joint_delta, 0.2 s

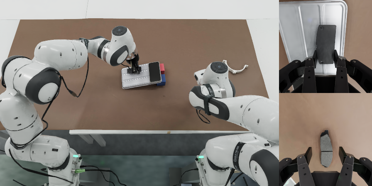R joints 6 -32 9 -171 6 140 -57, 294 -337 39, 0 0 -100, 92 -40 0, 65. L joints -10 20 -32 -116 3 141 -132, 492 5 49, 1 -21 -98, 100 6 0, 38. Camera -154 -19 1092, 43 1 -90, 0 -100 -1

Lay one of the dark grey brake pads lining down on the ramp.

R500508499500500507500501 L500500500500500499499514
